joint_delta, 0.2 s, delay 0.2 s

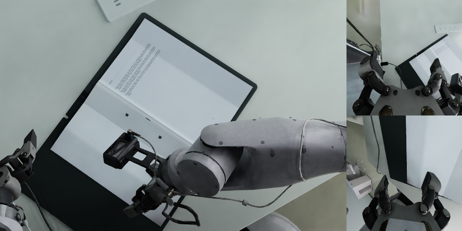R joints -52 -65 20 -101 -16 36 49, 278 83 65, 6 57 -82, 37 -77 -52, 94. L joints 89 -85 -94 -126 78 -6 -64, 459 247 235, 80 -11 -58, -12 -99 3, 121. Camera 241 28 929, 17 -9 -98, -48 -88 0

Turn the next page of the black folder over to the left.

R516580544479545434538501
